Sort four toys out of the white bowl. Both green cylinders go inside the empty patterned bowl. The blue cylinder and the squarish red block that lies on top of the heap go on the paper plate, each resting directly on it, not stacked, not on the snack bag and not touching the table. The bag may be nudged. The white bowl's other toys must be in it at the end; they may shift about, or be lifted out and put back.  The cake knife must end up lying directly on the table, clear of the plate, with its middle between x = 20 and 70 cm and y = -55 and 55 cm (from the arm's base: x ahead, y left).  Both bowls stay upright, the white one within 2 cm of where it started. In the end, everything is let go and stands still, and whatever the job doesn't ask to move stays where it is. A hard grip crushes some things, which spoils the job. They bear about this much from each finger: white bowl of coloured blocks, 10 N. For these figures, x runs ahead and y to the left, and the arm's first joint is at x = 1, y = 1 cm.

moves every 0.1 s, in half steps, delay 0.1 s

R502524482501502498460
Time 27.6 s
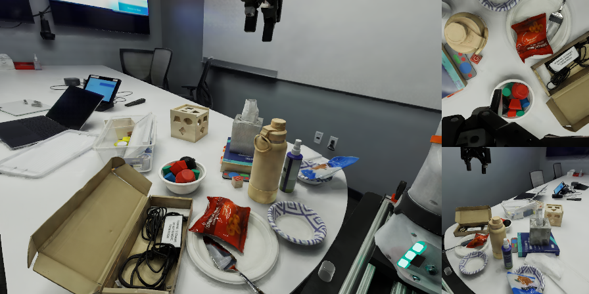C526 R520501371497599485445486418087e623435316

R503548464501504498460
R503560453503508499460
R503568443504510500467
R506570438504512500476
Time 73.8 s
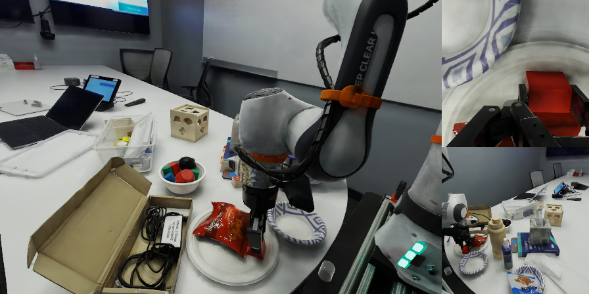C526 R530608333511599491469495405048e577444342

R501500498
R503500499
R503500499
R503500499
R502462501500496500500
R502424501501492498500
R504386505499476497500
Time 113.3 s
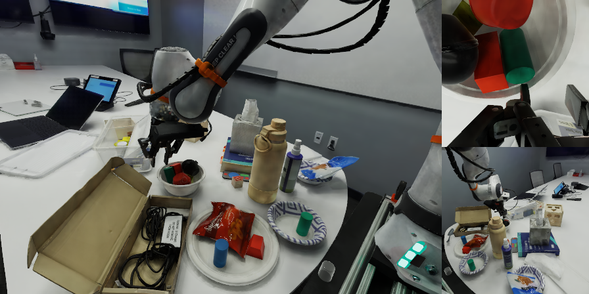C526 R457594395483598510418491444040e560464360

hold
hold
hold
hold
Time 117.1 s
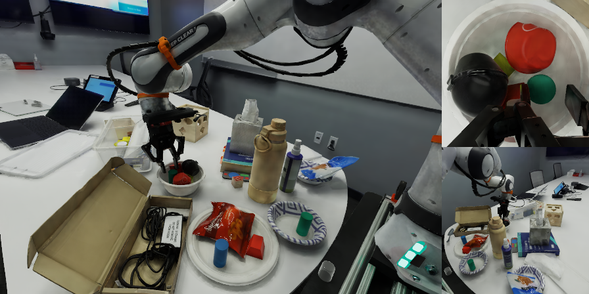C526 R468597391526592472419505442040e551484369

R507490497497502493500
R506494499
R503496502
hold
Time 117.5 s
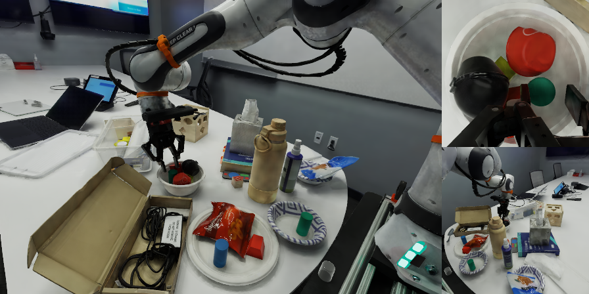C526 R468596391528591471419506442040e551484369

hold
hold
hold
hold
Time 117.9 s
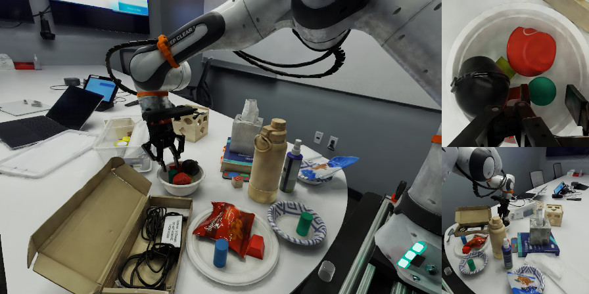C526 R468596391528591470418506443040e551485370

hold
hold
hold
hold
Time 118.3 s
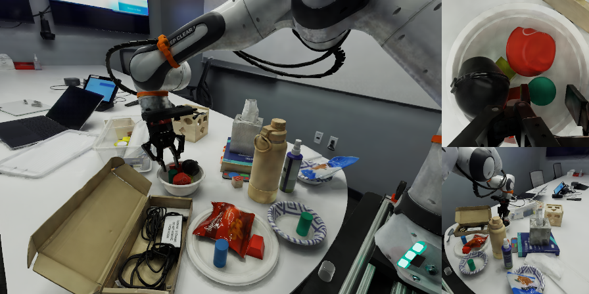C526 R468596391528591470418507443040e551485370

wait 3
R504508498501498503500
R506516494
R506522494502496504500
R506524494501496506500
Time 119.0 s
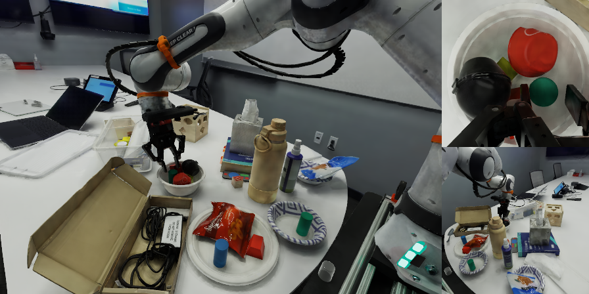C526 R469597391529591470418507443040e551485370

R503526495503496507500
R505524496503496507500
R504524498502494508500
R503518499502496508500
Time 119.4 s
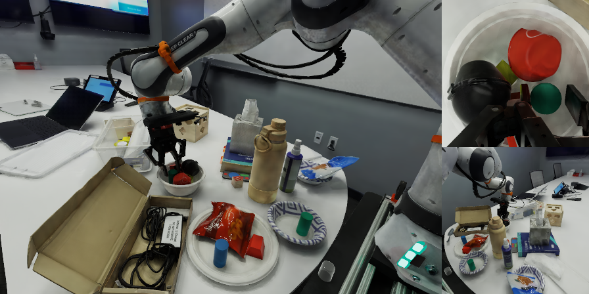C526 R470600390529591471419507442040e551485370

R502512501501496506500
R502506501501496506500
R501502503501496506500
R499502502501496506500
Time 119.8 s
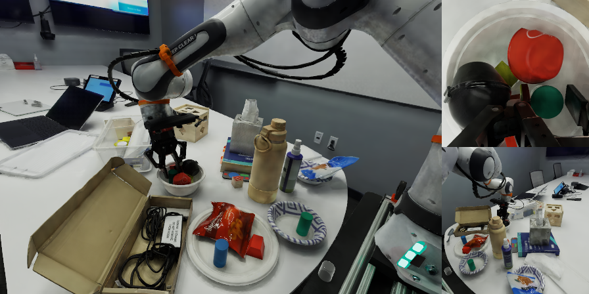C526 R470601390529591472419507442040e551485370

R499502502501496506500
R502502501501496506500
R503498502
R505496503
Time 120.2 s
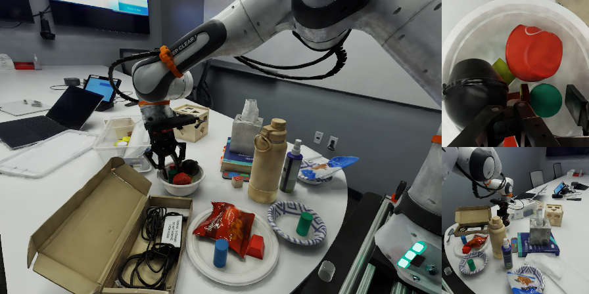C526 R469602390527592472420506441040e551485370

R503494502
R502496501
hold
hold
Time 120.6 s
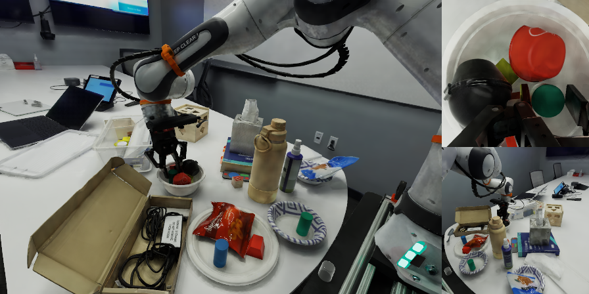C526 R470601390527592473420505440040e552483370

hold
hold
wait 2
R499502502498500499460
R497502501498500499460
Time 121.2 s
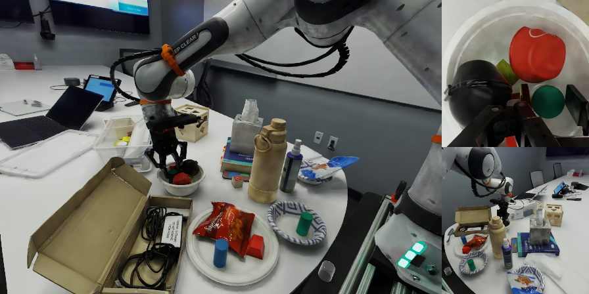C526 R470601390527592473420506440039e552483370

R497502501498500499462
R497502501498500499470
R497502501498500499470
R497502501498500499470
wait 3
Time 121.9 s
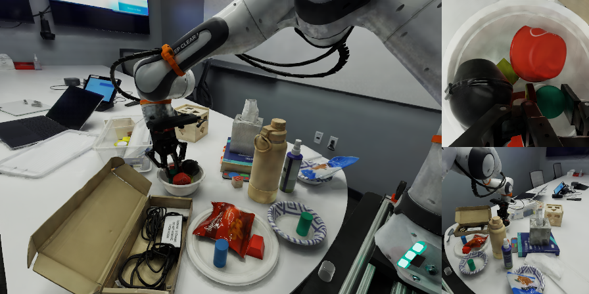C526 R470601390527592473420505440030e552483370

hold
hold
hold
R499486497
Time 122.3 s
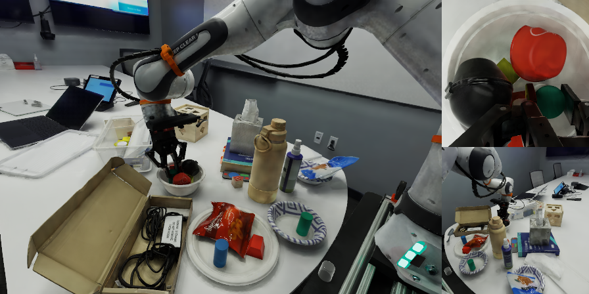C526 R470601390527592472420506440030e552484370

R499470497
R498448496
R500428496
R508400491
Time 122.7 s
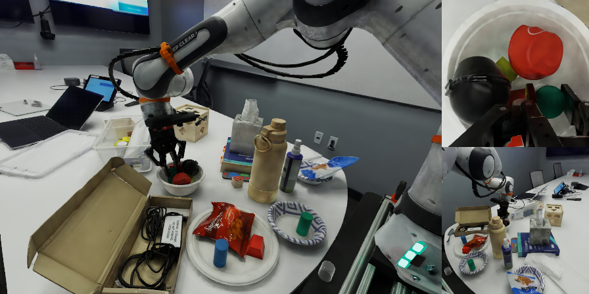C526 R469599390527592472420505440030e552483370

R516378486
R534370472
R551372459
R553408460
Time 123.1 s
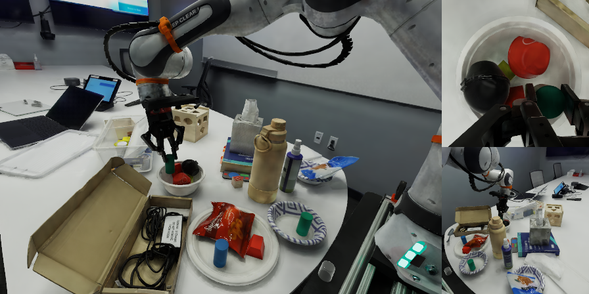C526 R468585390526592472420505440030e554477367

R549444469
R541472479
R536490484
R530494490
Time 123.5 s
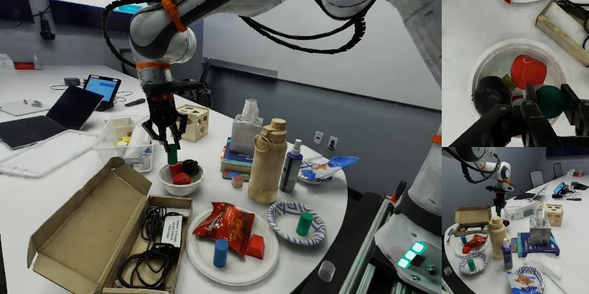C526 R471577386527592473421505439030e557470364

R524492491
R520490491
R515492491
R508498491
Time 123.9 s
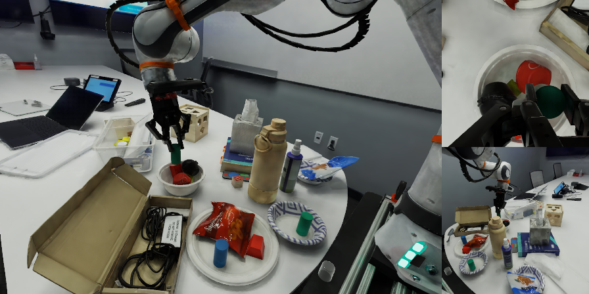C526 R474575386527592472420505440030e559468365

R503504492
R499508497
R497508501
R496506502
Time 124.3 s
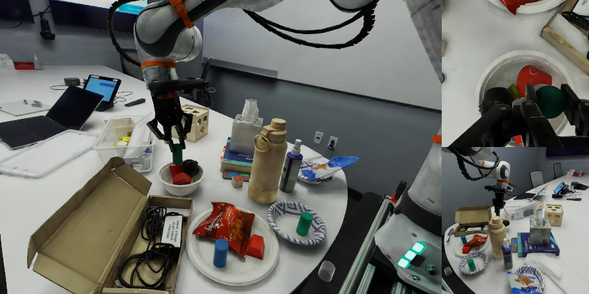C526 R475575385527592472421505439030e560466364

R495502504
R495502504
R495502504
R495502504
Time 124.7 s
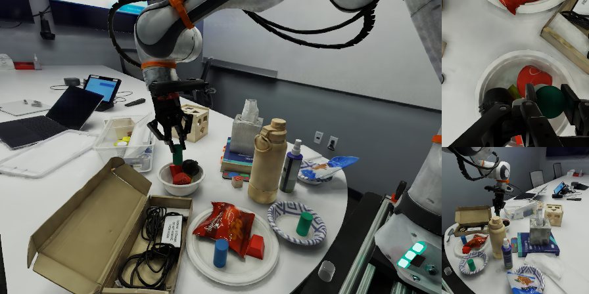C526 R475575385527592472420505440030e560466364

R495502504
R496502502
R496502502
R496502502
R496502502
R497502501
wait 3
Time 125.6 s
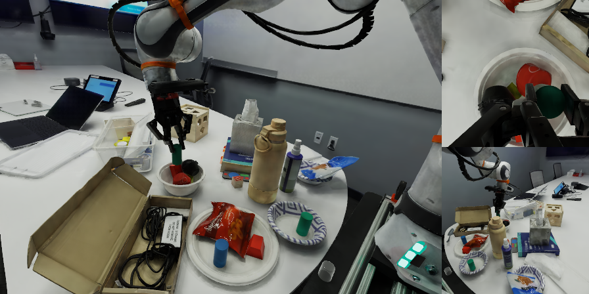C526 R475576385527592472420505440030e560466364

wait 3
R526500481501496498490
R551502463503490499490
R569504453504488498490
R584500444506484499490
R594494443504482500490
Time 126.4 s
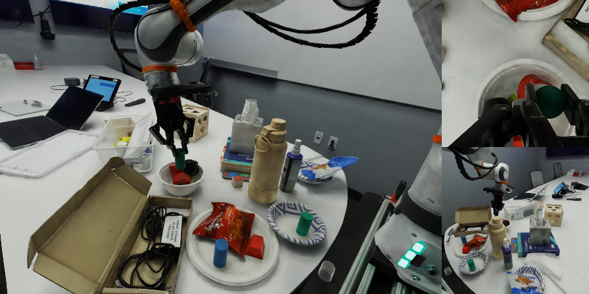C526 R478578381529592472421506439030e561464363

R602492441506480501490
R583492457506482501490
R586494457505482503490
R590496454505482503490
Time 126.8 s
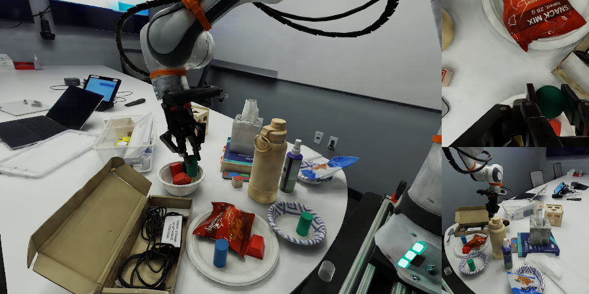C526 R488578373533591475426508433030e566457358

R600498449505480503490
R584496460505484503490
R586496459505484503490
R589496459505482503490
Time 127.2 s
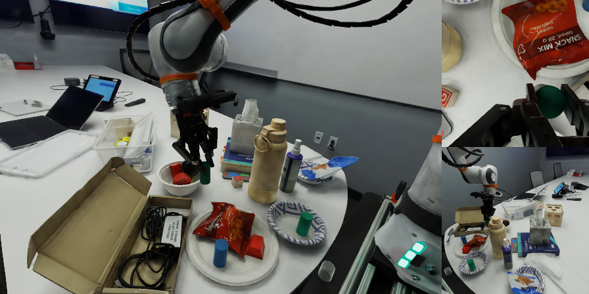C526 R498578366535591479430510429030e571451353

R598498452503480502490
R581498463503484502490
R586498464505484503490
R590500464505484503490
